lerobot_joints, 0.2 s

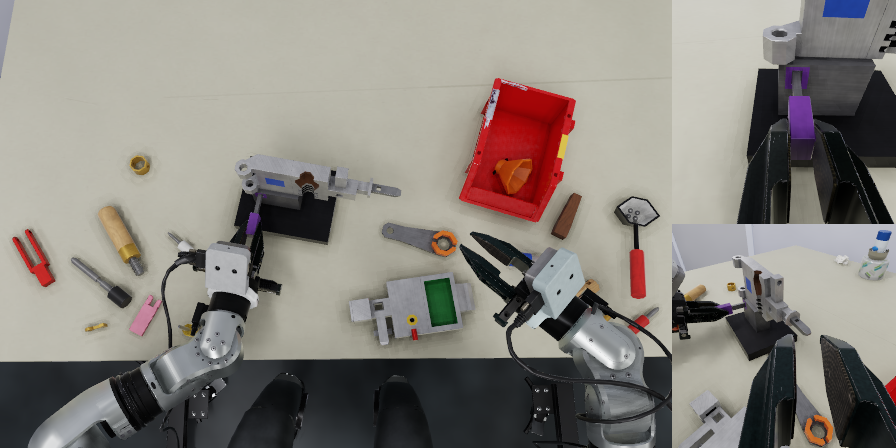R joints -3 -59 -23 -21 61 30 43, 295 -146 184, 61 78 -12, 79 -61 -1, 15. L joints -26 56 -50 -25 -56 1 48, 325 121 57, 96 -10 -27, -10 -99 1, 12. Camera 137 -6 823, 26 2 -97, 8 -100 0
{"right_j1.pos": -2.5, "right_j2.pos": -58.8, "right_j3.pos": -23.1, "right_j4.pos": -21.5, "right_j5.pos": 60.7, "right_j6.pos": 30.0, "right_j7.pos": 42.7, "right_grip.pos": 19, "left_j1.pos": -25.8, "left_j2.pos": 55.9, "left_j3.pos": -50.5, "left_j4.pos": -25.3, "left_j5.pos": -56.4, "left_j6.pos": 1.3, "left_j7.pos": 47.9, "left_grip.pos": 15}

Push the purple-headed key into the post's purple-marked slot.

{"right_j1.pos": -2.5, "right_j2.pos": -58.8, "right_j3.pos": -23.1, "right_j4.pos": -21.5, "right_j5.pos": 60.7, "right_j6.pos": 30.0, "right_j7.pos": 42.7, "right_grip.pos": 19, "left_j1.pos": -27.3, "left_j2.pos": 54.9, "left_j3.pos": -50.3, "left_j4.pos": -22.6, "left_j5.pos": -56.5, "left_j6.pos": 1.4, "left_j7.pos": 46.1, "left_grip.pos": 0}
